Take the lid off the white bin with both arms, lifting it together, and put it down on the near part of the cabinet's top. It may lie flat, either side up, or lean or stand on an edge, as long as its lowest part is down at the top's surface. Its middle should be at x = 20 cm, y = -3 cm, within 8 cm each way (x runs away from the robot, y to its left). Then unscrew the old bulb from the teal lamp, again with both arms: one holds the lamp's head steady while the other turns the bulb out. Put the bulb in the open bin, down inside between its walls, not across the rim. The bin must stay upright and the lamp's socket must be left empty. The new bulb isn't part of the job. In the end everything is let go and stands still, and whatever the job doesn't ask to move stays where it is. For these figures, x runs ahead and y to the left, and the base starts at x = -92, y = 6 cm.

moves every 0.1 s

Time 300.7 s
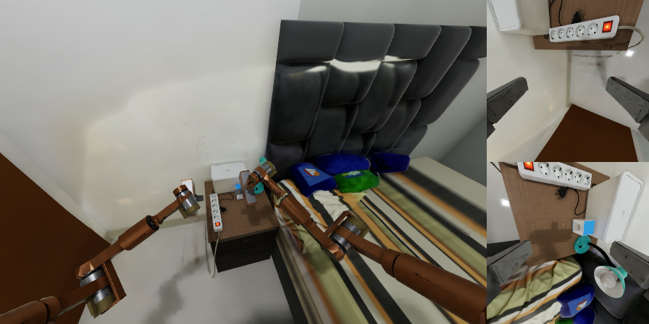C539 R502667392488586549478450584083e575630307 L439667376488586549521550416084e390641290 E500538

B518499498
B518499499
B518499499
B519500498
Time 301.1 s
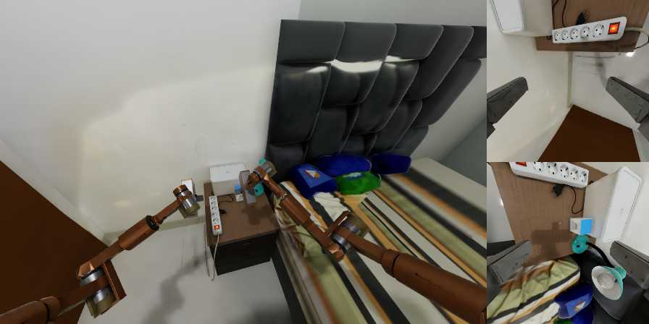C539 R502667392488586549478450584083e575630307 L439667376488586549521550416084e390641290 E500538

B519500498
B519500498
B519499498
B518499498
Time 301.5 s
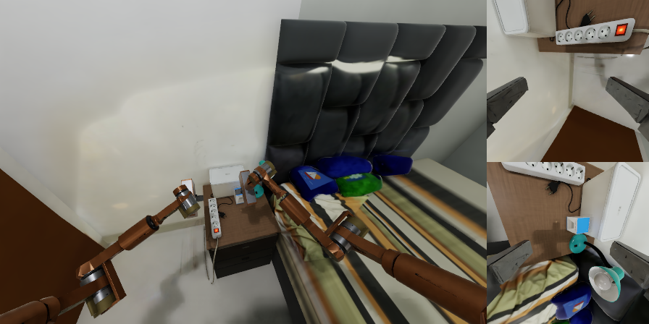C539 R502667392488586549478450584083e575630307 L439667376488586549521550416084e390641290 E500538

B518499499
B518499499
B518500498
B519500498
